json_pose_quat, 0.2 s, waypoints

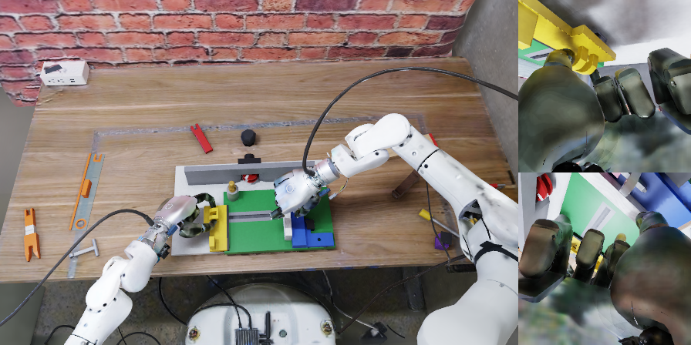R 432 -78 109, -24 3 -97, -1 -100 -3, 25, tips 42 -143 239, 43 -177 239, 32 -140 150, 53 -143 142, 67 -149 120. L 461 123 62, 15 -70 -70, 99 10 11, 29, tips -6 147 237, -7 188 237, 4 149 142, 22 154 132, 41 162 118. Camera 0 22 1123, 48 -2 -88, -5 -100 0
{"right": {"position": [0.432, -0.078, 0.109], "rotation": [0.017, -0.993, 0.000, 0.120], "gripper": 0.025, "thumb": [0.042, -0.143, 0.239], "index": [0.043, -0.177, 0.239], "middle": [0.032, -0.140, 0.150], "ring": [0.053, -0.143, 0.142], "little": [0.067, -0.149, 0.120]}, "left": {"position": [0.461, 0.123, 0.062], "rotation": [0.320, 0.635, 0.668, -0.219], "gripper": 0.029, "thumb": [-0.006, 0.147, 0.237], "index": [-0.007, 0.188, 0.237], "middle": [0.004, 0.149, 0.142], "ring": [0.022, 0.154, 0.132], "little": [0.041, 0.162, 0.118]}}

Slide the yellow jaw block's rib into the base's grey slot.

{"right": {"position": [0.431, -0.078, 0.109], "gripper": 0.027, "index": [0.043, -0.176, 0.239]}, "left": {"position": [0.461, 0.116, 0.062], "rotation": [0.320, 0.636, 0.667, -0.221], "gripper": 0.000, "index": [-0.007, 0.188, 0.236]}}
